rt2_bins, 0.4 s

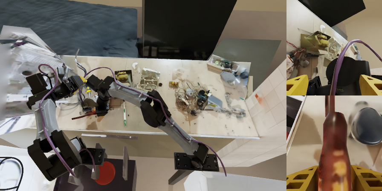R 231 239 54, -15 40 -90, 92 39 2, 35. L 280 292 241, 76 -56 -33, -8 -59 81, 60. Camera -193 -21 877, 55 2 -84, 5 -100 1

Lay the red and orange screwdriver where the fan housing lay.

0 127 126 119 127 128 128 169 128 128 128 128 128 128 91
